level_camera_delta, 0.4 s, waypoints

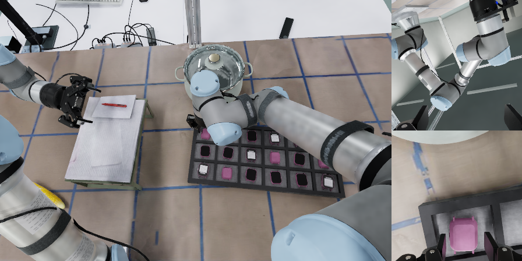R 2 766 340, 1 100 1, 97 0 -25, 49. L -312 513 311, 93 -14 -34, 27 -37 89, 88. Camera 813, -5 91 41, 100 5 0

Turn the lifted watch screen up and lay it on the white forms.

R500515501500500500501 L500500500500500500500
